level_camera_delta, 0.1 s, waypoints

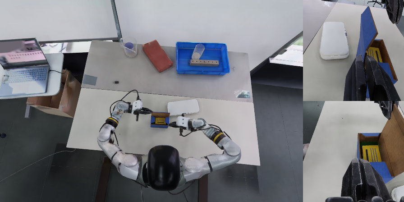R 115 937 177, -85 52 7, 8 0 100, 0. L 6 942 254, 97 25 -8, -5 -12 -99, 2. Camera 1084, 1 95 32, 100 -1 0

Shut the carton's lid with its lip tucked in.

R492487477499500505500 L503502482538502497498
